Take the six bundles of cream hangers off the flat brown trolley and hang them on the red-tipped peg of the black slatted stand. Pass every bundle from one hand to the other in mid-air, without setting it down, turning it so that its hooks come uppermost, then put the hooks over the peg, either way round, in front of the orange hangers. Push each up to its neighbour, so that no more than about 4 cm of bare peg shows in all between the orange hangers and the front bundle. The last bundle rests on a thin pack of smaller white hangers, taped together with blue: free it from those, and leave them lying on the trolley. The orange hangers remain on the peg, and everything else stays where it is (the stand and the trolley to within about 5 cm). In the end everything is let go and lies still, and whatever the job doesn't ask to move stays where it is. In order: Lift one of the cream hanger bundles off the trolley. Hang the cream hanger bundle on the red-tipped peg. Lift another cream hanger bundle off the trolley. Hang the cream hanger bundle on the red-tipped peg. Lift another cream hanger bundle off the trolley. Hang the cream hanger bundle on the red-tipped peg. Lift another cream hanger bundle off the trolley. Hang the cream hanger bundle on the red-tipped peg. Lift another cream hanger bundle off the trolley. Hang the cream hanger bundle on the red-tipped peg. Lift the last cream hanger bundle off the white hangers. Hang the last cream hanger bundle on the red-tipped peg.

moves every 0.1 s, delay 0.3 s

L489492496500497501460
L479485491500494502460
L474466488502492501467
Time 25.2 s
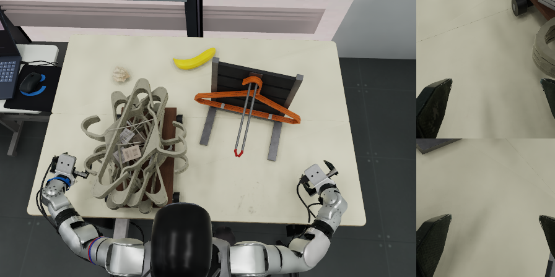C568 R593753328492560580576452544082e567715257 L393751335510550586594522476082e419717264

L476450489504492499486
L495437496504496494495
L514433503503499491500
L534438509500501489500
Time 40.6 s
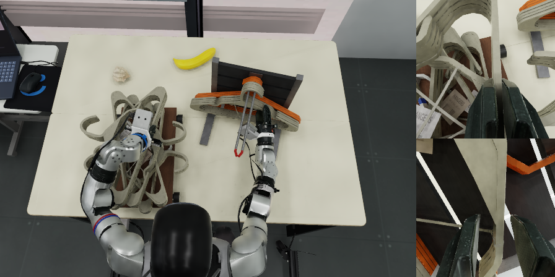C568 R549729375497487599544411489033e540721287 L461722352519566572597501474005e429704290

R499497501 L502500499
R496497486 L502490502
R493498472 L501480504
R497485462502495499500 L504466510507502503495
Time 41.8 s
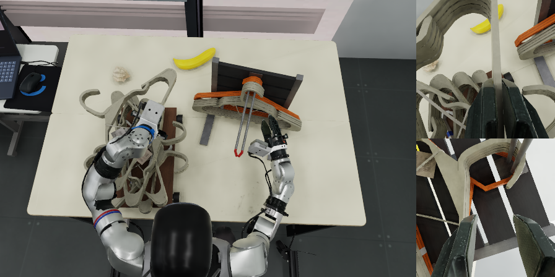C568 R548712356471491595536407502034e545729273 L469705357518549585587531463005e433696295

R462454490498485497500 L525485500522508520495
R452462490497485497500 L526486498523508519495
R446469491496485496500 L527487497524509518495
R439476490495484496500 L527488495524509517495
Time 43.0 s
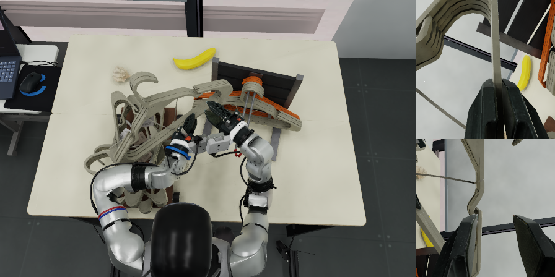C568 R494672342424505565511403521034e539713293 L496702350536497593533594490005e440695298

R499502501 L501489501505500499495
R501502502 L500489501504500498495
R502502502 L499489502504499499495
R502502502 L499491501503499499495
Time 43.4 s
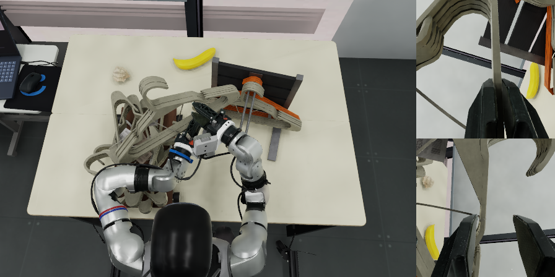C568 R491673342424508565509403522034e538710295 L497702349538495593530595493005e440695299

R501501502 L500493501
L500496501
hold
hold
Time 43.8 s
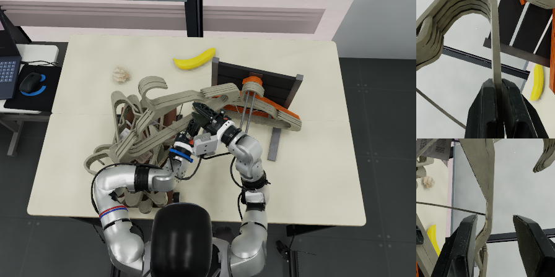C568 R492673342424508565510403523034e538711295 L497700350537492593531595496005e441695299

hold
hold
R495501506
R490502512499500501500
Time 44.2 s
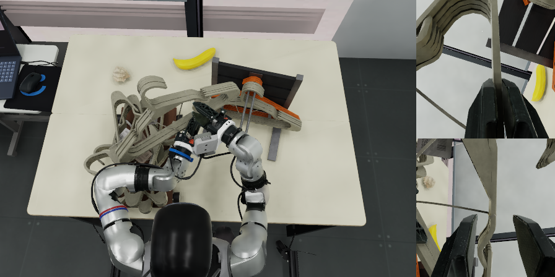C568 R492673343424508565510403524034e537710295 L497699350537491593531595496005e441695299

R483504518
R480504520
R483504518
R487503513
R493502507501501498466
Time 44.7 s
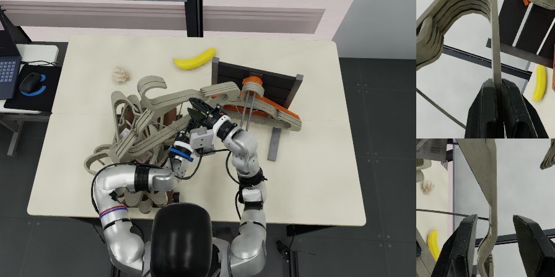C568 R487674348424507564513404526034e535710296 L497699350537491593531595496005e441695299

R496500503501501498466
R499499500501501499479
R498500499500500499495
R498499499501500499495
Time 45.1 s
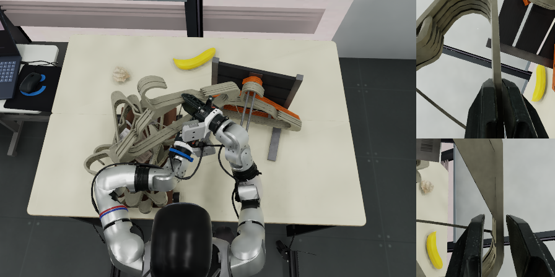C568 R484675351424507565512404525005e533708297 L497700350537492593531595496005e441695299

R498500499501500499495
R498500499 L500500499500500499531
R498500498 L500500499500500499531
R500498499 L500502499500501500523
R503495500 L501505500499501501505
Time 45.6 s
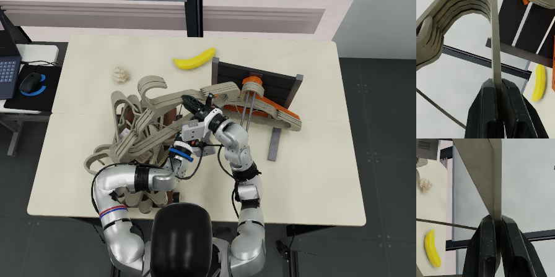C568 R483676351424509565511404526005e533708297 L497699350536490593532595497021e441695299

R503496501 L500505500
R503496501 L499504500
R502498501 L499503500
R501498501 L501501486
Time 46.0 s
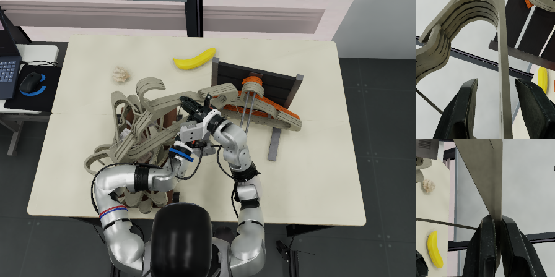C568 R483675351424509564511404526005e533708297 L497699350537490592532595497035e441695299

L503500472
R507494498505501505495 L502503466498501497500
R513489496510502510495 L499507468497501495500
R521483490516502516495 L491512476495500492500
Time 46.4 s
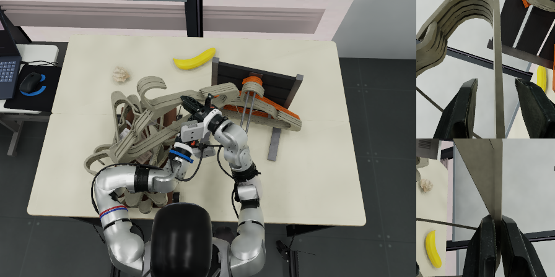C568 R484675351424508565511404525005e533709296 L498699346537491592532595497035e441697298

R525478484519502519495 L488515482494499490500
R530476475520501521495 L480517489493496489500
R532476468520500522495 L477519493492494488500
R538479460519499523495 L471519498491491487500
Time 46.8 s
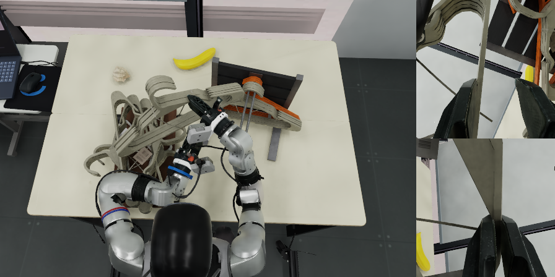C568 R493670349429483568530405507005e535716292 L494705336535494593541591491035e439705295

R542483453519498523495 L468519502490489486500e482511483
R545488446517498521495 L465515506489487485500e483506484
R545492442516498519495 L465513508488487485500
R543498438513498515495 L464510509488486484500
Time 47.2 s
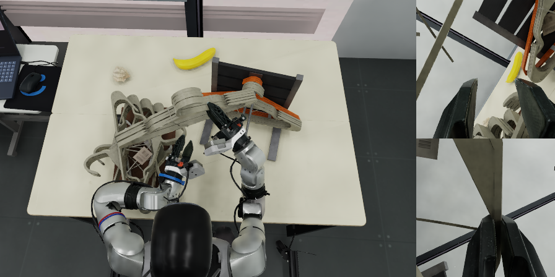C568 R505665339438455564551414489005e536725284 L485711336525499597553584487035e434711290

R540502437511498512495 L463506511489486483500
R534509438506501506495 L460502511489486480500
R529514441503503502495e508511439 L458500511489485479500
R522522452496507495495e508505436 L459500509489485478500
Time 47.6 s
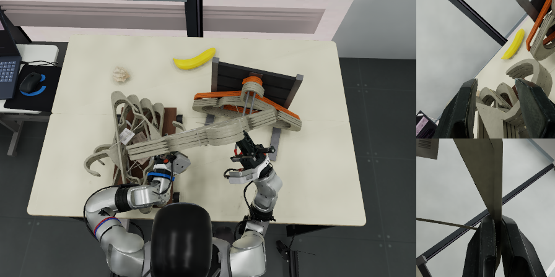C568 R524665317451434557566429475005e538734266 L471715340507511599571570487035e428713284

R517526462492510491495 L461500507489486477500
R512531477488511487495 L463501504490487478500
R509534486485512486495 L468502502491488479500
R506538496484512484495 L472503500492489481500
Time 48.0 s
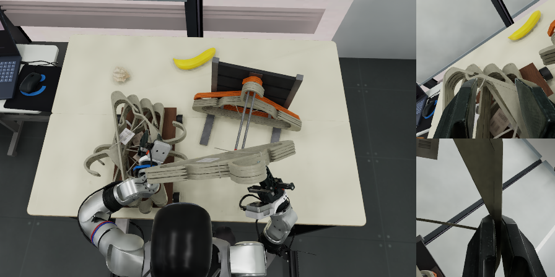C568 R532672303454439565559425472005e540736249 L458715343494522597585552493035e425713281

R505541501483512483495 L473504499492489483500
R503547508483511481495 L474505498492489483500
R503552513482511481495 L475506497492489483500
R503557517484512481495 L474508495491488482500
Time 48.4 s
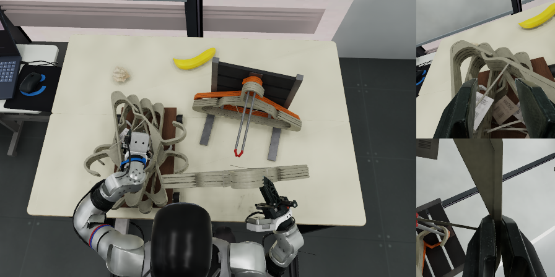C568 R535684301456461581539411478005e537735237 L447715344486534593595532503035e422712278

R501561520484513481495 L473510494490487482500
R500544514489508488495e486501496 L482508495493491487500e499501496
R497524506493502494495e498496490 L492504497496496493500e500502499
R496508499497498499495e507494486 L499502498e501502500
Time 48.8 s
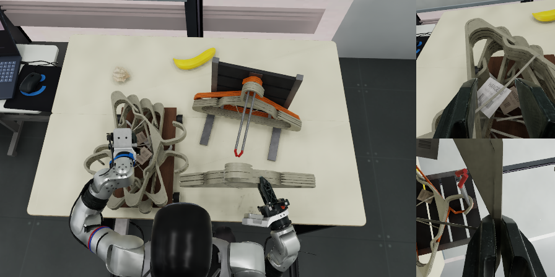C568 R537702307465485593515402490005e534735235 L438717344480546587598514515035e421712276

R496504498499498502495e505494488 L501502498e500500500
R496516505498503501495 L495506496496497494500
R496516506498503501495e490500497 L495507496496497494500e499500498
R497512504e496498495 L496505497497498495500e499500498
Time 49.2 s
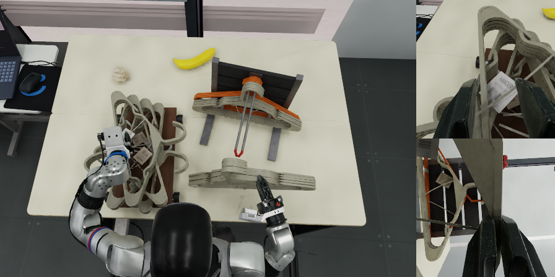C568 R537707308467491594508401494005e531735234 L435718343479549585598509519035e420712275

R496504500e507495490 Le500500500
R497502499e507495490 Le500499500
R497501498e507495490 L500502499e500500500
R497501498e507494490 L501502499e500499500
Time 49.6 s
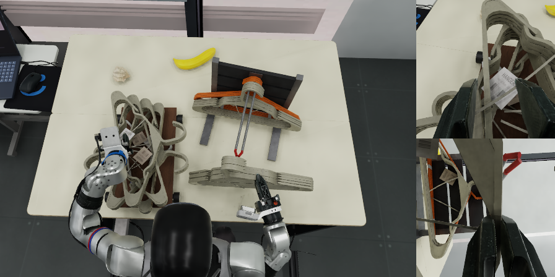C568 R537711310471493595508400495005e530734233 L434719343480552583598504521035e420712275

R497513506499503499495 L493506497496496495500
R498513507499503499495 L493505497496496495500
R499511505499503499495 L494503498498497496500
R499504500
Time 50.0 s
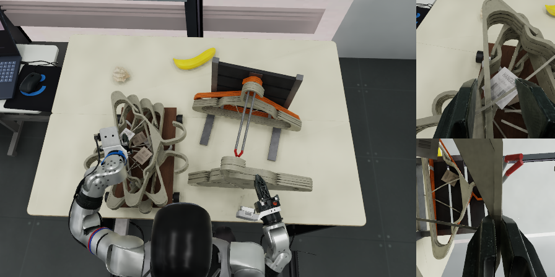C568 R536712311471493595508400495005e531733231 L434720342480554582598503522035e420712274

hold
hold
hold
hold
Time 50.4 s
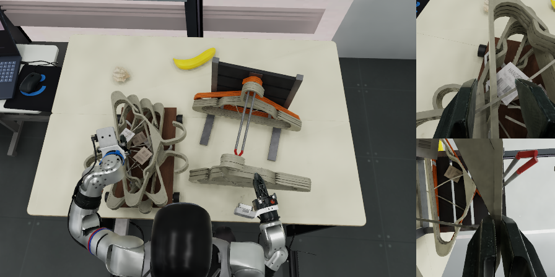C568 R536714312474494596507400496005e529734231 L432721342479557580597501524035e420712274

hold
hold
hold
hold
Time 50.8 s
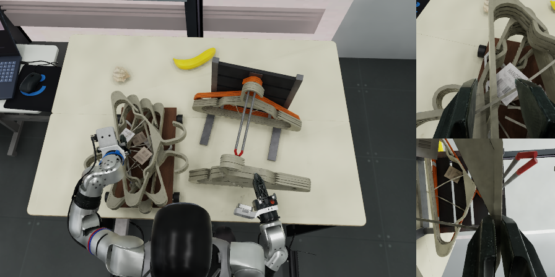C568 R536714312474494596507400495005e530734232 L432720342479556580597501524035e420712274

R503502511
R507503523499501501495
R512507538498503503495
R515511545497504505495
R516517555498504509495
R517521561499504512495
